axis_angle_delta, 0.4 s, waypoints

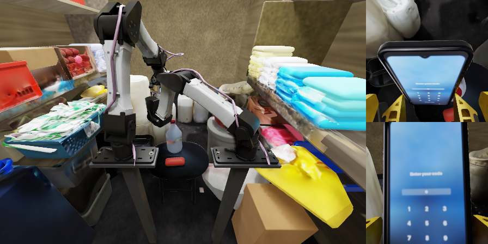R 458 137 764, 99 -17 -2, -17 -98 -6, 81. L 474 128 844, 54 -3 -84, -18 -98 -8, 94. Camera -320 2 1114, 85 1 -53, 1 -100 0

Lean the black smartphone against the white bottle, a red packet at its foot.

right position: 0.0 0.1 0.2; rotation: -0.28 -0.14 0.95 0.2; gripper: 4.0
left position: 1.5 -0.2 0.1; rotation: -0.48 -0.87 -0.11 2.2; gripper: 9.4
